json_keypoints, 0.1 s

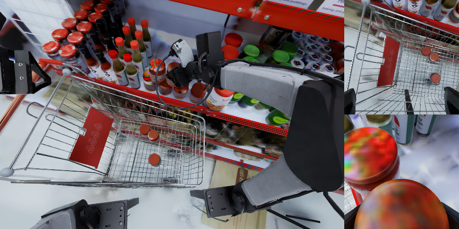R 454 -72 126, 61 49 -63, 64 -77 3, 66. L 276 264 319, 49 -1 -87, -5 -100 -1, 87. Camera 56 6 562, 44 -10 -89, -11 -99 5
{"right": {"points": [381.4, -130.4, 201.1, 426.9, -39.4, 124.4, 482.0, -104.9, 127.2]}, "left": {"points": [216.3, 266.1, 423.6, 273.0, 211.0, 318.7, 278.1, 317.9, 319.9]}}

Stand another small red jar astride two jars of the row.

{"right": {"points": [377.2, -129.0, 188.6, 411.8, -29.8, 107.9, 482.7, -117.0, 109.4]}, "left": {"points": [216.1, 266.1, 423.6, 272.9, 211.3, 318.7, 278.0, 317.7, 319.9]}}
